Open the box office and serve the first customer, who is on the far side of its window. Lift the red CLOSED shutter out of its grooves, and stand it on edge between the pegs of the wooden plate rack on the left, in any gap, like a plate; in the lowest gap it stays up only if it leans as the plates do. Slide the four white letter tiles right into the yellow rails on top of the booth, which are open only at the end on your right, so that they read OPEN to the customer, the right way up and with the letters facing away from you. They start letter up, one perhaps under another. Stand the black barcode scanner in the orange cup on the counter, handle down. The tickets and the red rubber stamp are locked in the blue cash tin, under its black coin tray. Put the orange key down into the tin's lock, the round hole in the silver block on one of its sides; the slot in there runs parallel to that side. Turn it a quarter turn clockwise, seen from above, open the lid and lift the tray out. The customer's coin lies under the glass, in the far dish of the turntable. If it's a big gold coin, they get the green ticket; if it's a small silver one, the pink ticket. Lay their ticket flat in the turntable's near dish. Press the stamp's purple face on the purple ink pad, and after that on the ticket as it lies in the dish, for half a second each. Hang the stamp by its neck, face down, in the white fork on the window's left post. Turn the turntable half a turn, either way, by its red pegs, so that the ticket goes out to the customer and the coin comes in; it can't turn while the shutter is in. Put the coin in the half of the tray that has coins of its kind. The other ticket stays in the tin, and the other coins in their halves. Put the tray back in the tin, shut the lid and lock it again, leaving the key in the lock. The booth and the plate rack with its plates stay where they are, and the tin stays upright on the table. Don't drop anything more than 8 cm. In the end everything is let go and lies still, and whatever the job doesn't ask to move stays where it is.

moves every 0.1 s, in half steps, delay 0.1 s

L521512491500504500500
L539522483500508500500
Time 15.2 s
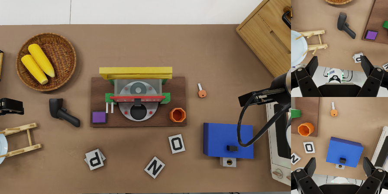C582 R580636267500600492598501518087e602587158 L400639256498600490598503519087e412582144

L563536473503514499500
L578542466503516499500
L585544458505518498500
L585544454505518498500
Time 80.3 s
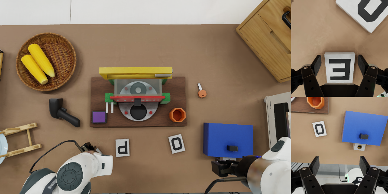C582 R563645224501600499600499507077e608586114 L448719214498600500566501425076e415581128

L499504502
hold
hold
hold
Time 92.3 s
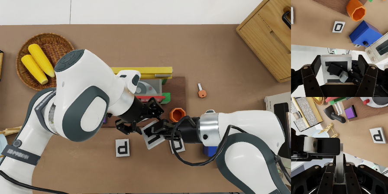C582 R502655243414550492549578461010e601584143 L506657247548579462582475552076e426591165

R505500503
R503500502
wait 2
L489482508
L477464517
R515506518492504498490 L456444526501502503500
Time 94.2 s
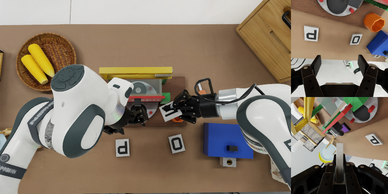C582 R518662263413549493539559429010e599587158 L490667245529591471592482535076e424587157

R528522545472504493490 L462560465521514516500
R530524549469504494490 L461560463521514516500
R531526551467506493490 L459564463524516518500
R536528559463508493490 L453574460527518522500
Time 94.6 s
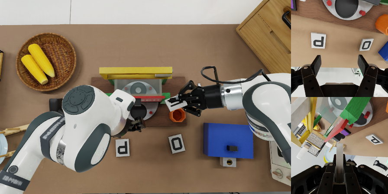C582 R523665271413549492535547419010e598590165 L486678240519596478596487526076e423585150

R529522546472504493490 L464556466521514516500
R530524549470504492490 L463558463520514518500
R532526550467506493490 L460562464522516519500
R537528557463508493490 L454572463525518521500
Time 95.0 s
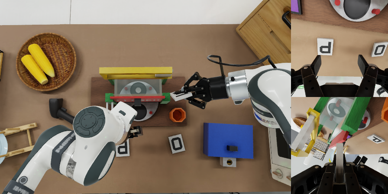C582 R528667277413549491530538413010e598593171 L482687236511598485598492520076e422583146

R530524544470504492490 L465554469519514515500
R535530552467504493490 L466554467519514515500
R539532558464506491490 L463554468523514517500
R539530558464508491490 L465550472521512516500
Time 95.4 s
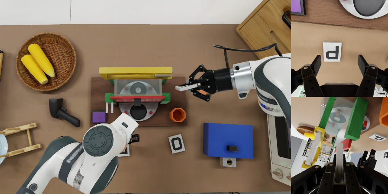C582 R534670286413548490524524406010e598597179 L477699232502600493599498511076e422583142

R532532561463508493490 L474534477517508511500
R524532557463506493490 L484512487511504509500
R515530552465504492490 L489498496509500505500
R509526542472502493490 L493492501507500504500
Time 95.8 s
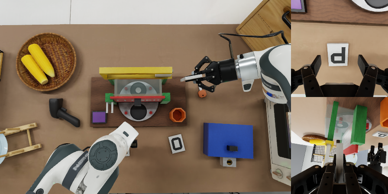C582 R538673294413547489518509402010e599603187 L475704229499600497600502507076e421582140

R495520525481500494490 L496492500507498504500
R484514512485498494490 L496494500507498504500
R478508502490496494490 L497496498
R473506499491494495490 L497496498
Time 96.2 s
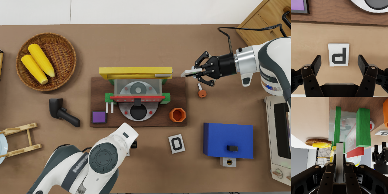C582 R538675298413547488516504401010e599607191 L474703229497600500600503507076e421582139

R472506496491494495490
R471510498491496495490
R474512497491496495490
R479512497493496496490
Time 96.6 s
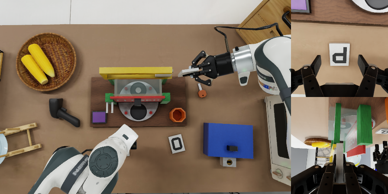C582 R535674297413547487517503401010e598607191 L474702229497600501600503508076e421582138

R484512500493498496490
R488512500493498496490
R490510501494498494490
R492510502494498494490
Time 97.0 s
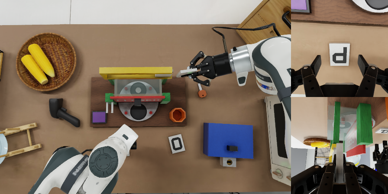C582 R534674297413547486517503402010e597607191 L474702229497600501600503508076e421582138

R492510502494498494490
R493512501496498495490
R496510500
R498506499
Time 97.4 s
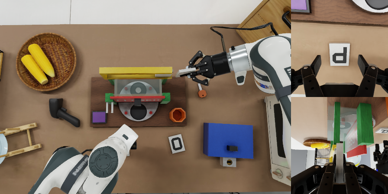C582 R533675297414548485517501401010e597608192 L474702229497600501600503508076e421582138

hold
hold
R502496497
R502498497
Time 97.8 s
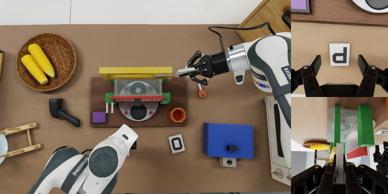C582 R533676298414549485518500402010e597609193 L474702229497600501600503508076e421582138

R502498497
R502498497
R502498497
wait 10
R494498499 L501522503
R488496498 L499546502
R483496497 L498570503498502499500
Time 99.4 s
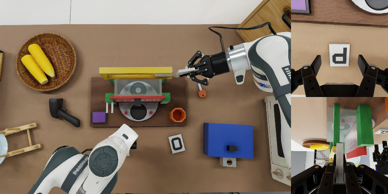C582 R533676297414549484518500402010e597609193 L474704229497600501600503508076e421582140

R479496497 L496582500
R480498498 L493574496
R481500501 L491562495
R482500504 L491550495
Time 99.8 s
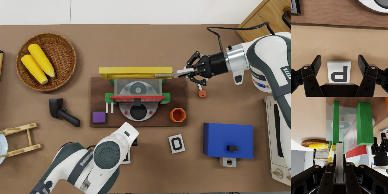C582 R531675297414548484519500402010e597609193 L474715230498600500600502507076e424584146

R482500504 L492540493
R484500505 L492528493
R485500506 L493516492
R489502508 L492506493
